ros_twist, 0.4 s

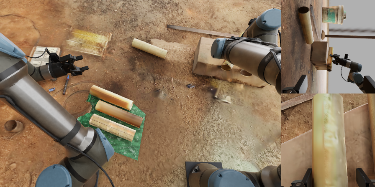R 635 -507 169, 33 -23 -91, -58 -82 0, 70. L 549 311 172, 34 -94 0, 0 0 100, 87. Camera 72 -4 825, 42 2 -91, 2 -100 -2

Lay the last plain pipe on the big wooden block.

right_twist: {linear: {x: 0.003, y: -0.001, z: 0.001}, angular: {x: 0.00, y: 0.00, z: 0.00}}
right_gripper: {position: 0.070}
left_twist: {linear: {x: 0.000, y: 0.000, z: 0.000}, angular: {x: 0.00, y: 0.00, z: 0.00}}
left_gripper: {position: 0.087}
